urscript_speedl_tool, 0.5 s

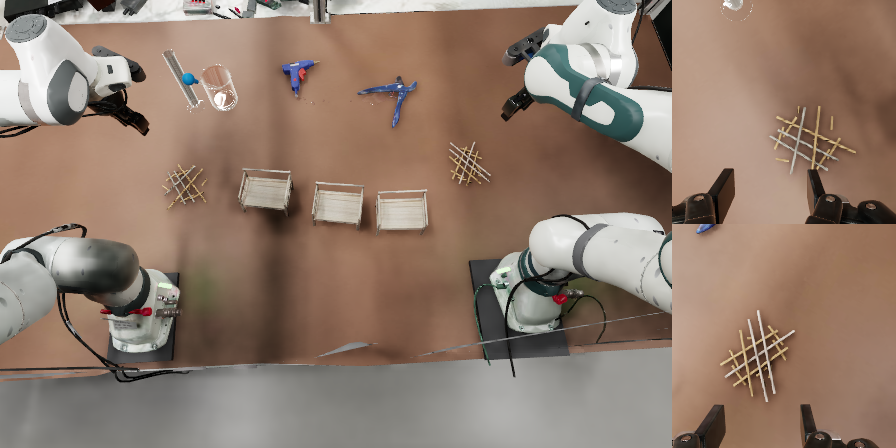R 451 869 616, -6 100 8, 83 1 55, 55. L -499 877 575, 5 99 10, 89 0 -46, 55. Camera 1145, 0 94 34, 100 0 0

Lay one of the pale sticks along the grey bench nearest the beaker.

speedl(in_tool([-0.116, -0.077, 0.133, 0.04, 0.12, -0.33]), a=5) # right
rq_move(96) # right
speedl(in_tool([-0.156, 0.064, 0.107, -0.04, 0.06, 0.20]), a=5) # left
rq_move(95) # left
